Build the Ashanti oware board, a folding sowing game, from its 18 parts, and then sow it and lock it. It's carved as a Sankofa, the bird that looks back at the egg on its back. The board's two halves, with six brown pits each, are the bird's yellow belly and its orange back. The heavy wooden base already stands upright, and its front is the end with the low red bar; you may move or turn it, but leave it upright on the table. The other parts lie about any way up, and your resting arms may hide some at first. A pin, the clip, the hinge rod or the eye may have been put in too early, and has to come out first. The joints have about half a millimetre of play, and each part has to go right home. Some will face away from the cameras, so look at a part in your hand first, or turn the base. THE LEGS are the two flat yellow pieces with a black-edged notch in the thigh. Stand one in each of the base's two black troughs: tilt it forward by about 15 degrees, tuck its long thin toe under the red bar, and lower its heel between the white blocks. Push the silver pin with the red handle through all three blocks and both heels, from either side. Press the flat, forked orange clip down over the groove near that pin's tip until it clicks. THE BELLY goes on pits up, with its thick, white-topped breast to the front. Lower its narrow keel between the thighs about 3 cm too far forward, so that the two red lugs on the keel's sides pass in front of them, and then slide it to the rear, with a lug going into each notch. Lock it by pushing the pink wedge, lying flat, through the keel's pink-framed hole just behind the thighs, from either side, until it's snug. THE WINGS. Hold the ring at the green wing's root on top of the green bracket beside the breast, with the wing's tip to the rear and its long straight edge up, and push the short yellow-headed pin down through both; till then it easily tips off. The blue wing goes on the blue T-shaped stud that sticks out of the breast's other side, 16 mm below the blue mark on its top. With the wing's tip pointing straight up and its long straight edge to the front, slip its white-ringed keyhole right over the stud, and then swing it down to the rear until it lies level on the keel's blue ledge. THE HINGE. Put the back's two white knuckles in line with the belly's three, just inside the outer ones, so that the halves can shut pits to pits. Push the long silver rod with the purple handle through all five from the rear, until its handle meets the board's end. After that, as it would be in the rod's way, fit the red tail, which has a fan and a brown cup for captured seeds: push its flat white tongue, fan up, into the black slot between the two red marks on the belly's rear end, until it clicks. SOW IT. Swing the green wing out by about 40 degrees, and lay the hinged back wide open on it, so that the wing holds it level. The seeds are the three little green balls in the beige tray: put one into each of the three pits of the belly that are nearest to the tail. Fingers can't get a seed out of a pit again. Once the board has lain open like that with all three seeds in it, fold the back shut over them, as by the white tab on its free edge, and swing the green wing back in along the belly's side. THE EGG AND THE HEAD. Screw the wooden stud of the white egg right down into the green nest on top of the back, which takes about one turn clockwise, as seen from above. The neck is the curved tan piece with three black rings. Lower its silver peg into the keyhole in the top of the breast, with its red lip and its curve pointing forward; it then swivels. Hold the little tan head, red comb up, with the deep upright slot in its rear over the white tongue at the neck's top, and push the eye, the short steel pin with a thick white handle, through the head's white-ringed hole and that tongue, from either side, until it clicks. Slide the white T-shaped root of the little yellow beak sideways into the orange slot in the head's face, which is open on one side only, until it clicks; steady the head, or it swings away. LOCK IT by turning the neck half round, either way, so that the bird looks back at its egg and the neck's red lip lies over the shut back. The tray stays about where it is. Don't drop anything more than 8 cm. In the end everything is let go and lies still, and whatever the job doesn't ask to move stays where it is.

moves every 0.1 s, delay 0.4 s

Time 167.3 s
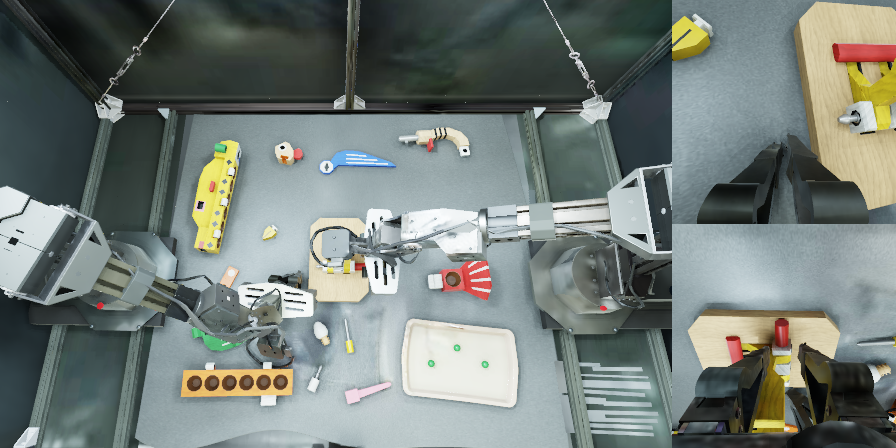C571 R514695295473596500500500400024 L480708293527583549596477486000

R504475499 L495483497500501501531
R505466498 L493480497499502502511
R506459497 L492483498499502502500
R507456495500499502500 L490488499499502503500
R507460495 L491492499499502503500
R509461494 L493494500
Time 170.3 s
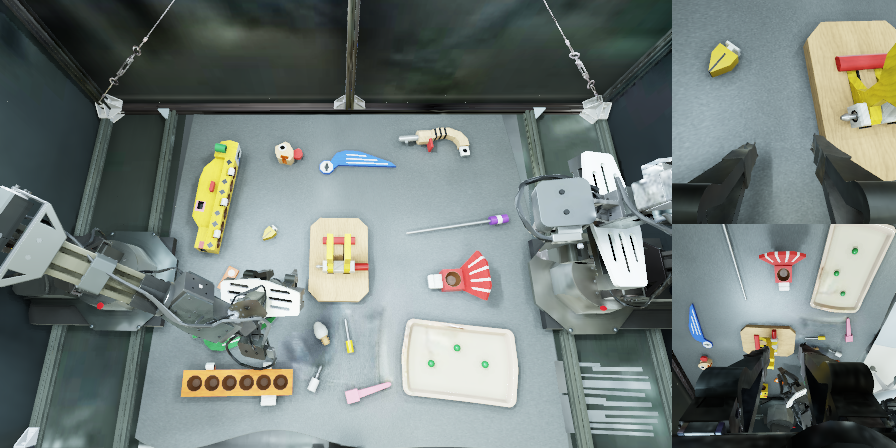C571 R569629287469595502501502400024 L474698292524585547597482483040

R501512498
R500512498
R500512498
R499511498
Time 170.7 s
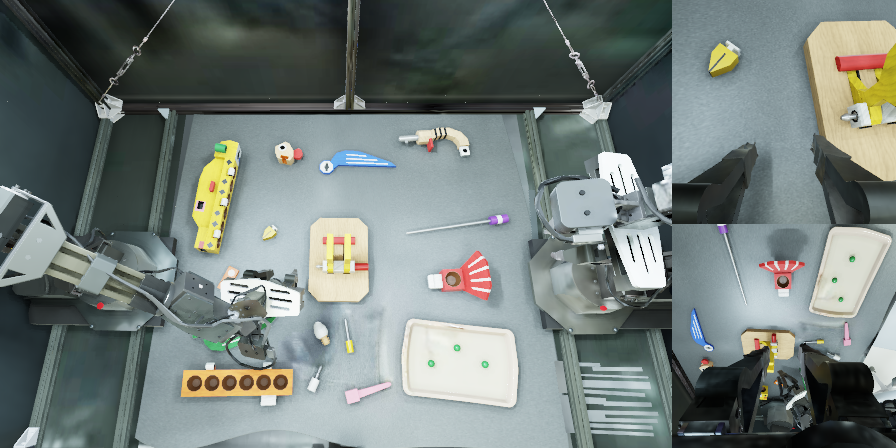C571 R572630287469595502501502400024 L474698292524585547597482483040

R498509498
R497507498
R495506498
R495506498
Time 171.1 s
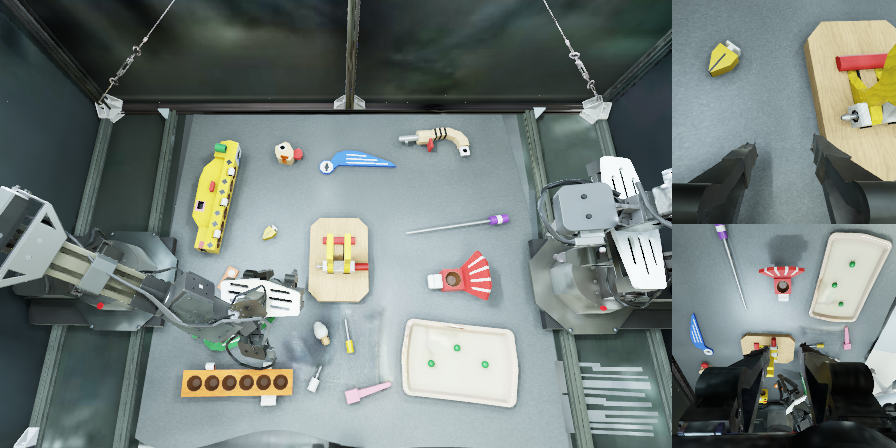C571 R574632287469595502501502400024 L474698292524585548597482483040

R495505498
R496504499
R497503499
R498502499
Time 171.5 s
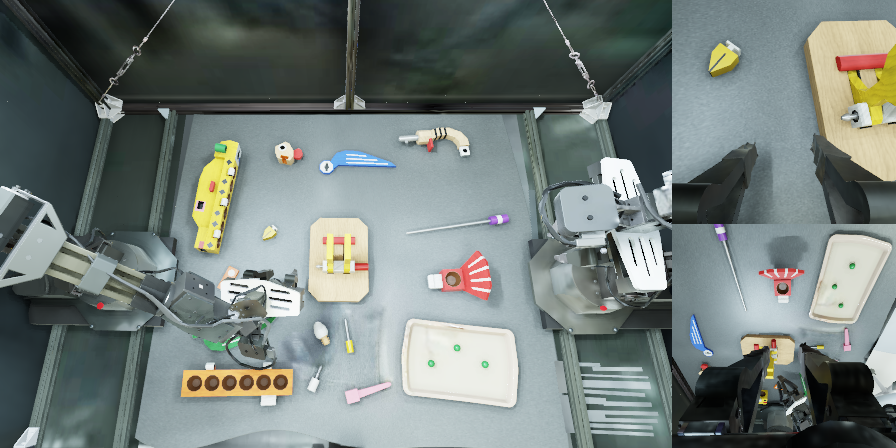C571 R574632287469595501502502400024 L474698292524585548597482483040

hold
hold
hold
hold
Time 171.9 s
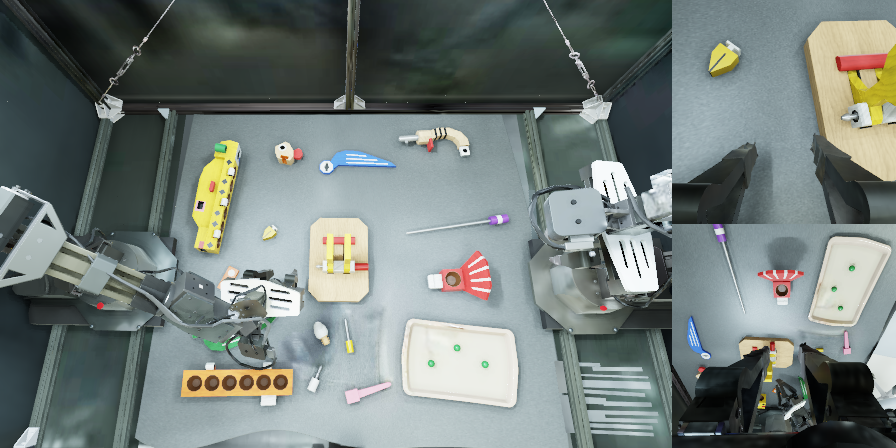C571 R573634287471596501502502400024 L474698292524585548597482483040

L494497500500501502500
L489494501499501503500
L481490501497503505500
L475486502496504506500
L468487502494506507500
L461489503493507509500
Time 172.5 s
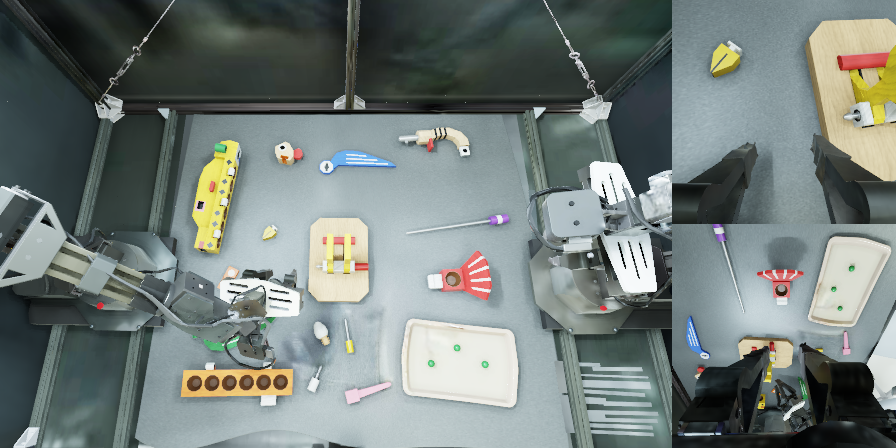C571 R573634286471596501503502400024 L472698292522585547597484482040

L459495503492508509500
L458500502491509509500
L462506501492508508500
L466511501492507507500
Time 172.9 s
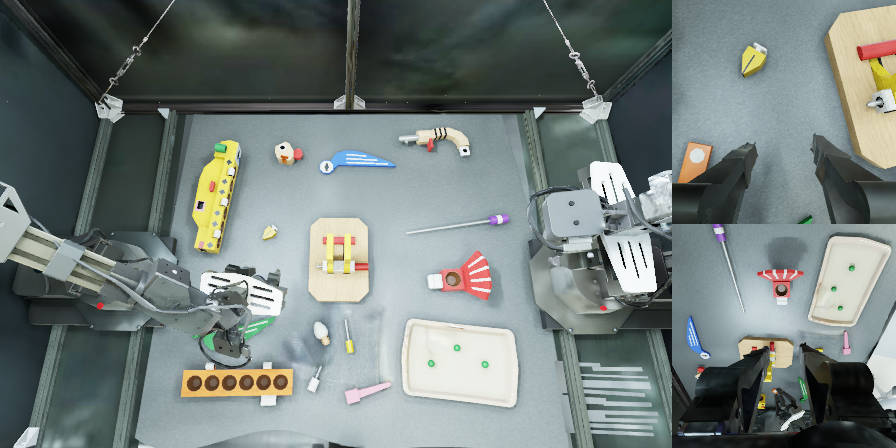C571 R573634286471596501502502400024 L462694292518590540596492473040

L474518502493506505500
L481521502494504504500
L489522504497501502500
L495521505
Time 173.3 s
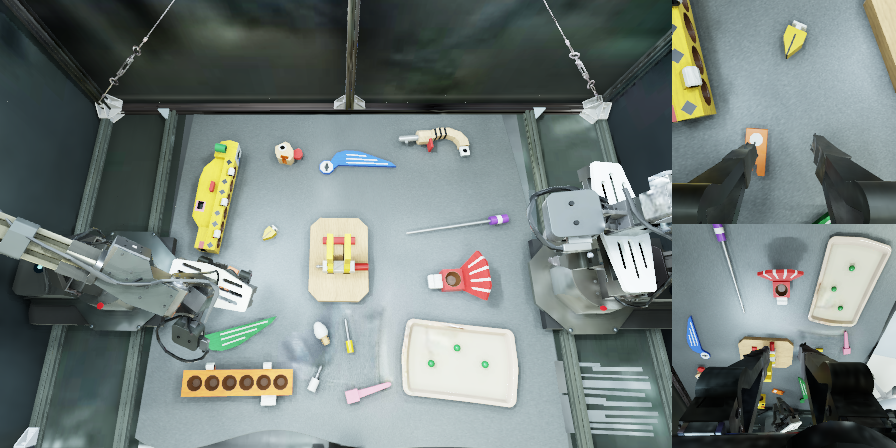C571 R573634286471596501502502400024 L449695292513595530592500462040

L498515504
L499513505
L499513505
L498512505
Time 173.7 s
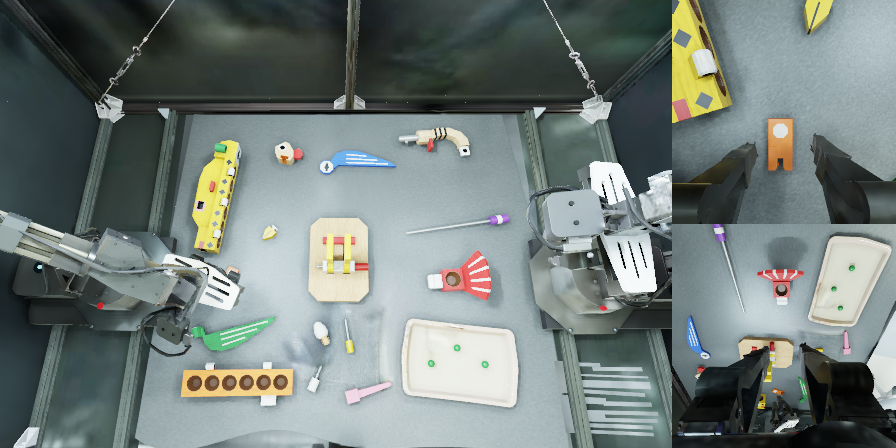C571 R573634286471596501502502400024 L444701292512596524591500458040

L498510504
L498510504
L498509504
L498509504
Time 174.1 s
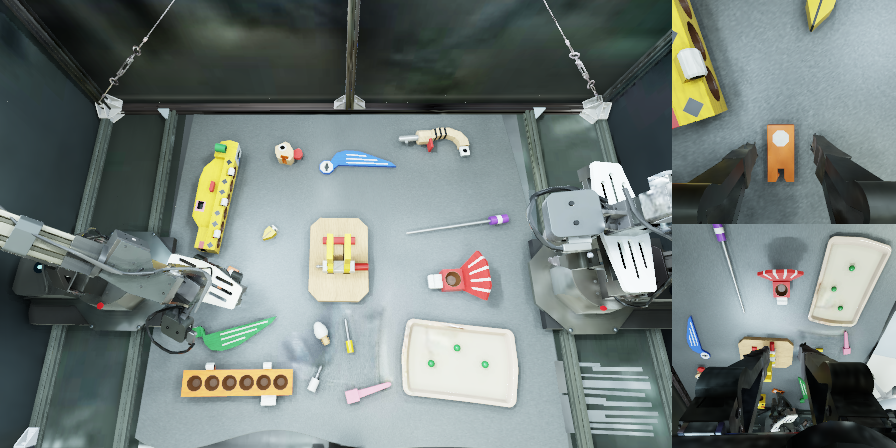C571 R573634286471596501502502400024 L445705293512596524590500457040

L498510504
L498509504
L498506503
L498504502
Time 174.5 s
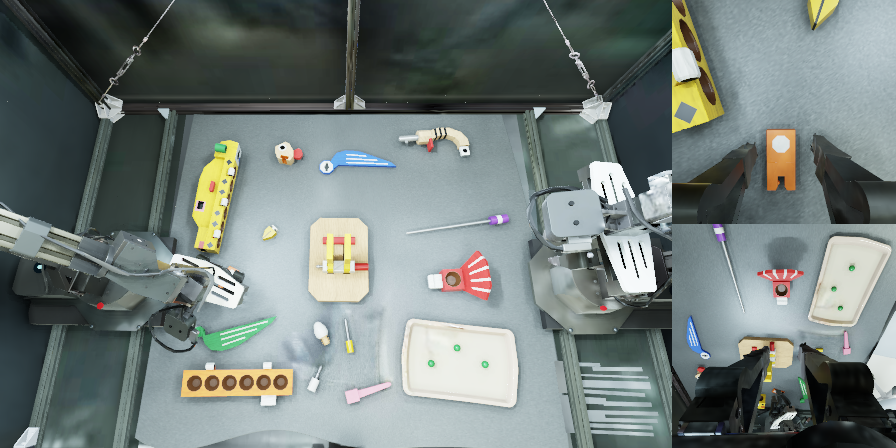C571 R573634286471596501502502400024 L445707294512596524590500457040

L497503502
L497503502
L497503502
L497502502
